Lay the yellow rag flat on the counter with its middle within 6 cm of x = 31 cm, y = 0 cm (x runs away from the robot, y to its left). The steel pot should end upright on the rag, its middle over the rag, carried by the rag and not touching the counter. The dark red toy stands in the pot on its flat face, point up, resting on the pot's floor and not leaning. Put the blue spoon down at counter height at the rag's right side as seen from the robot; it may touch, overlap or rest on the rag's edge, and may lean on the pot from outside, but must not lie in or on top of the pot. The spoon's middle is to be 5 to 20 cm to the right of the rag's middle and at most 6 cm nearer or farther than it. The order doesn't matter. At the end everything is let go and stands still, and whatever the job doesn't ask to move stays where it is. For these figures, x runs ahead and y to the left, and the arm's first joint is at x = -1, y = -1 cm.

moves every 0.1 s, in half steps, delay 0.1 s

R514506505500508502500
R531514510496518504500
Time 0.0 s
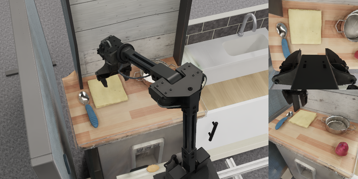C554 R485696407505599510405508468051

R549520521496528506494
R566526526494536508494
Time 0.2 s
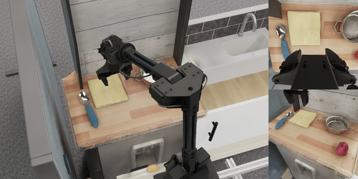C554 R488697409504599511404507474049

R574530526495542510493
R574528526495542510500
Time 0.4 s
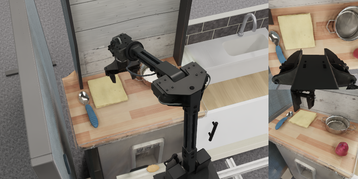C554 R494699412502599511401503487044

R574530524493542510494
R574532526493542510500
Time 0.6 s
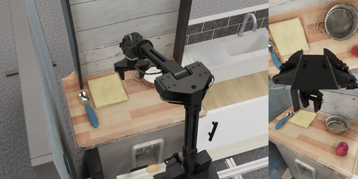C554 R500700415499599510400499500041

R576534525492542508494
R576532525494542508500
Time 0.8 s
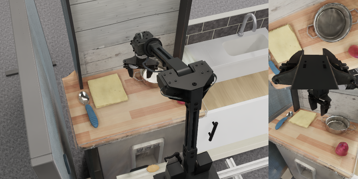C554 R506703418498600509401497513038

R551524513494528506500
R545522511494524506495
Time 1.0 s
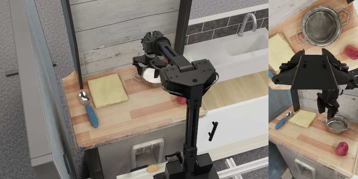C554 R513705420496600508403495524035

R543522511496526508500
R545522513496528508500
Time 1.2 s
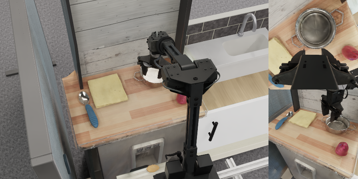C554 R515706421495600508405493529032

R533516508496518504500
R524514507496514504500
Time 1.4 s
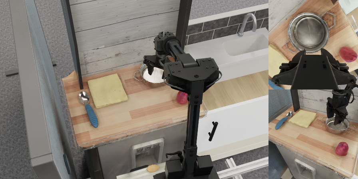C554 R519708422494600506407493536032

R524514507496516504500
R525512509498516504500
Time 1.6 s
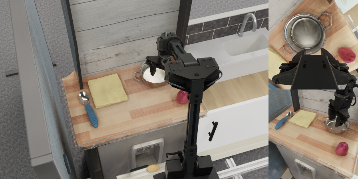C554 R521709422494600506409492540032

R521510509498512504500
R520508507498512506500
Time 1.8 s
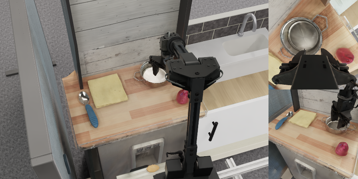C554 R522710423493600506410492543032

R518508507498512506500
R520510505498510504500
